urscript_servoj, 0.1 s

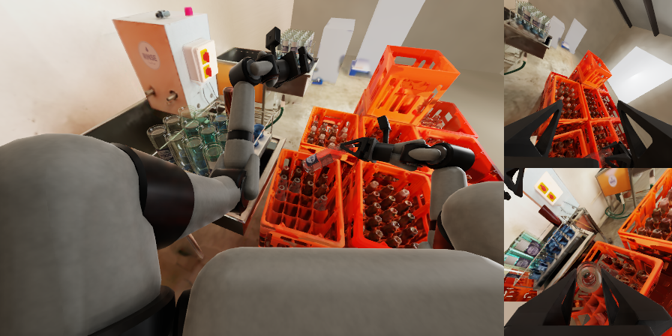R joints 6 28 31 -121 44 71 -42, 538 -266 462, 65 66 -38, 38 -71 -59, 39. L joints -25 -22 0 -95 32 58 -6, 697 -89 664, 68 -72 -12, -52 -60 60, 89. Torso joints 700. Base. Camera 62 63 871, 67 0 -74, 1 -100 1
servoj([0.1054, 0.4889, 0.5440, -2.1051, 0.7745, 1.2425, -0.7375]) # right
rq_move(146) # right
servoj([-0.4362, -0.3841, -0.0044, -1.6604, 0.5611, 1.0103, -0.0999]) # left
rq_move(2) # left
set_torso([0.700])
set_base([0.000, 0.000, 0.0000])

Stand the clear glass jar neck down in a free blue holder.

servoj([0.0728, 0.5342, 0.6669, -1.9846, 0.8734, 1.2150, -0.9265]) # right
rq_move(255) # right
servoj([-0.2996, -0.4519, -0.0768, -1.6655, 0.6464, 0.9305, -0.2270]) # left
rq_move(0) # left
